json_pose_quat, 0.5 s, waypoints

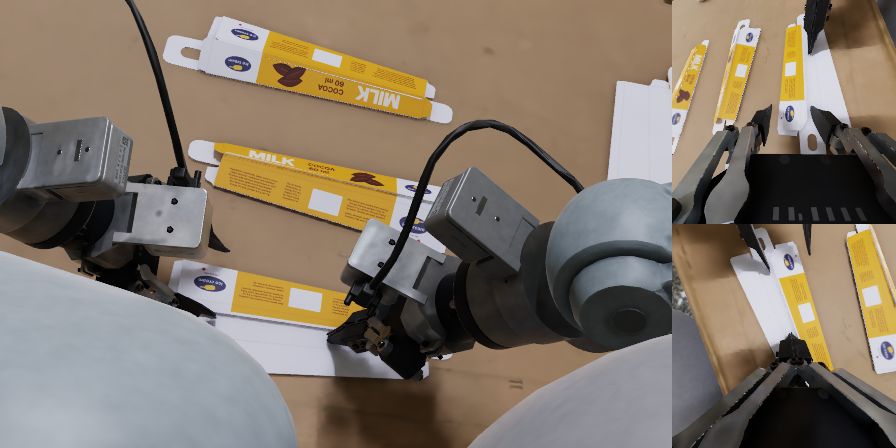R 347 63 12, 16 45 -88, 94 -34 0, 0. L 378 163 20, 16 -63 -76, -98 0 -21, 52. Camera -50 191 844, 51 -12 -85, 7 -98 18
{"right": {"position": [0.347, 0.063, 0.012], "rotation": [0.141, -0.794, -0.556, -0.201], "gripper": 0.000}, "left": {"position": [0.378, 0.163, 0.020], "rotation": [0.165, 0.637, -0.689, 0.304], "gripper": 0.052}}

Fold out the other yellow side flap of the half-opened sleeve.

{"right": {"position": [0.345, 0.062, 0.011], "rotation": [0.140, -0.794, -0.557, -0.198]}, "left": {"position": [0.385, 0.162, 0.021], "rotation": [0.165, 0.637, -0.690, 0.302]}}
